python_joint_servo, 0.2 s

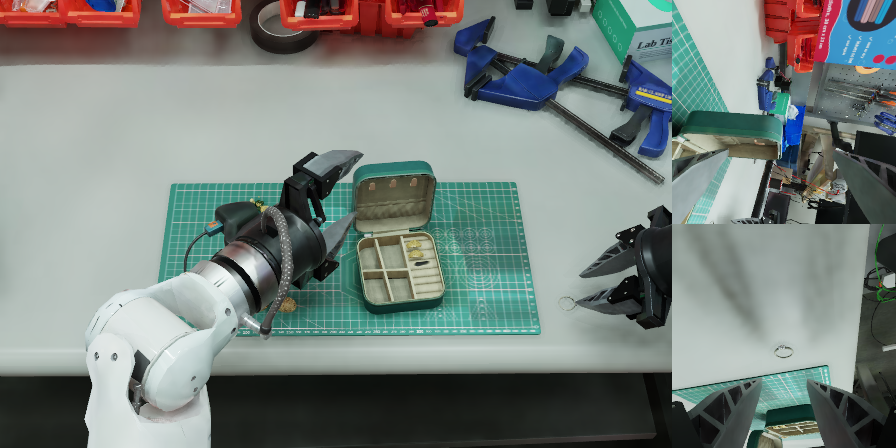R joints -134 33 107 -75 -108 3 -63, 467 -304 48, 19 57 -80, -94 34 2, 35. L joints 78 -96 -85 -112 -113 28 51, 547 -47 132, 72 -68 -14, 18 -2 98, 83. Camera 2 0 850, 57 -3 -82, -4 -100 0
right.servo_j([-2.347, 0.568, 1.859, -1.303, -1.882, 0.047, -1.105])
right.gripper.move(0.035)
left.servo_j([1.360, -1.684, -1.490, -1.962, -1.974, 0.493, 0.898])
left.gripper.move(0.083)

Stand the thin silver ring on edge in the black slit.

right.servo_j([-2.373, 0.577, 1.867, -1.295, -1.891, 0.079, -1.100])
